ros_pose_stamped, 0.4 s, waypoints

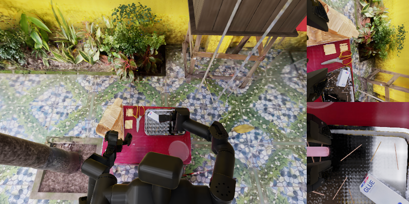R 491 -109 13, 0 9 -100, 100 7 0, 38. L 376 233 245, 81 -11 -57, -14 -99 -2, 82. Camera -11 40 1398, 46 0 -89, 2 -100 1
right_pose: {position: {x: 0.4913, y: -0.1091, z: 0.0131}, orientation: {x: -0.680, y: -0.731, z: -0.032, w: 0.032}}
right_gripper: {position: 0.0382}
left_pose: {position: {x: 0.3763, y: 0.2333, z: 0.2447}, orientation: {x: 0.884, y: -0.067, z: 0.463, w: 0.025}}
left_gripper: {position: 0.0824}

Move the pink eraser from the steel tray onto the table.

right_pose: {position: {x: 0.4898, y: -0.1197, z: 0.0177}, orientation: {x: -0.680, y: -0.732, z: -0.031, w: 0.031}}
right_gripper: {position: 0.0366}
